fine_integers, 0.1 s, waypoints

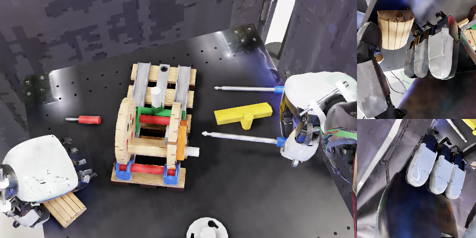R 401 -168 111, 13 50 -86, -91 40 10, 11, tips 33 88 68, 33 51 73, 25 75 6, 39 75 -6, 52 74 -22. L 450 200 14, -23 -12 -97, 47 -88 0, 45, tips 22 -103 71, 21 -32 73, 23 -72 9, 39 -70 -3, 56 -67 -12. Camera 171 74 698, 47 -14 -87, -29 -96 0
40066,-16820,11107,-14518,22783,5130,1079,3330,8792,6849,3330,5143,7323,2459,7476,616,3938,7506,-607,5220,7417,-2232,44951,19959,1413,29606,7411,-3866,4528,2206,-10327,7084,2102,-3211,7346,2273,-7220,875,3925,-7050,-317,5580,-6707,-1215

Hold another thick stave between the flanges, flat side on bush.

40101,-16890,11133,-14584,22797,5086,0,3330,8806,6854,3331,5131,7329,2461,7477,619,3940,7506,-605,5217,7415,-2236,44951,19959,3413,29651,7412,-3919,0,2197,-10411,7097,2091,-3139,7361,2276,-7220,881,3925,-7050,-317,5580,-6707,-1216
